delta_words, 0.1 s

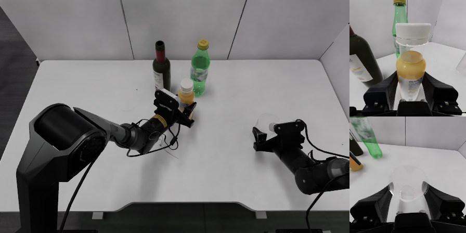R 293 613 305, -14 51 85, 99 -1 17, 68. L 37 594 399, 59 29 76, 79 -1 -61, 52. Camera 683, 0 87 50, 100 0 0

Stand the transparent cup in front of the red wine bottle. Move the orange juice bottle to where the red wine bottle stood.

R left 9 up 28 away 2 tipaway 0 close 7 L left 8 up 33 away 2 tipaway 0 close 40
